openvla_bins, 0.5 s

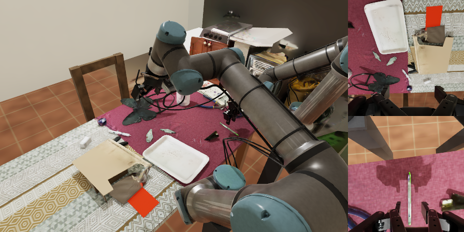R 331 29 1244, -1 78 63, -79 38 -48, 44. L -103 -71 816, -33 48 81, -73 42 -54, 88. Camera 875, 0 -78 -63

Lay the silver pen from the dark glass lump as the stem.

128 140 137 128 128 129 70 128 128 128 128 128 128 255
